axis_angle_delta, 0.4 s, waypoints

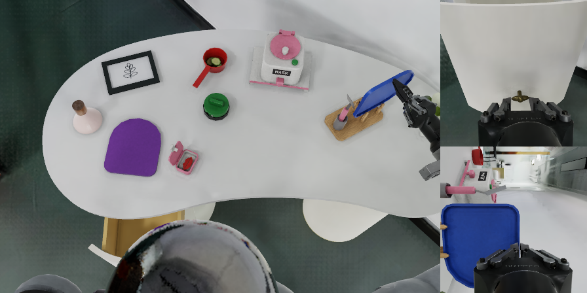R 587 -426 196, 85 53 1, -1 0 100, 4. L 141 203 -180, 84 -2 -54, -2 -100 0, 34. Camera 2 -20 1143, 39 2 -92, 4 -100 0

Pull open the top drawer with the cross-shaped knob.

right position: 0.1 0.1 -0.9; rotation: -0.75 0.59 -0.30 0.9; gripper: 0.0
left rotation: -0.70 -0.70 0.13 0.6; gripper: 0.0
